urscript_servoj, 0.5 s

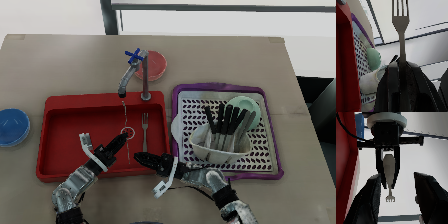R joints -47 -30 35 27 -63 -45 -27, 326 34 142, 28 95 13, -19 -8 98, 37. L joints -34 11 27 13 -87 62 1, 386 76 148, 75 -66 10, -20 -8 98, 9. Camera 12 2 885, 52 -6 -85, -3 -100 6
servoj([-0.8190, -0.5277, 0.6141, 0.4632, -1.1048, -0.7873, -0.4694]) # right
rq_move(140) # right
servoj([-0.5939, 0.1893, 0.4734, 0.2201, -1.5099, 1.0758, 0.0241]) # left
rq_move(227) # left

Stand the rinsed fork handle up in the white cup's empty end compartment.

servoj([-0.8783, -0.4455, 0.6466, 0.5380, -1.1501, -0.7498, -0.4751]) # right
rq_move(136) # right
rq_move(255) # left
